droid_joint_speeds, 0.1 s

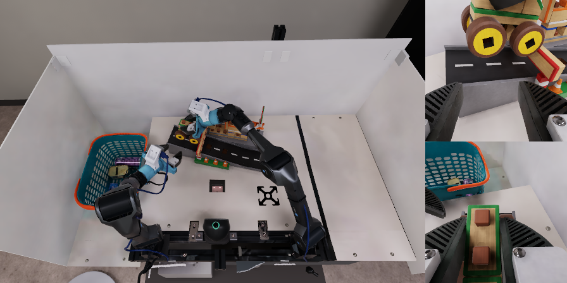R joints 32 133 -129 46 52 -60, 445 173 183, 20 81 -55, 97 -23 2, 31. L joints 19 86 -23 66 -53 -30, 356 229 112, 81 -48 -34, -51 -86 -1, 59. Camera -196 35 1006, 56 2 -83, 0 -100 -2

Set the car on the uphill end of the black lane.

[0.03, 0.04, 0.05, 0.07, -0.05, -0.10, 1.00, 0.00, 0.00, 0.00, 0.00, 0.00, 0.00, 0.36]
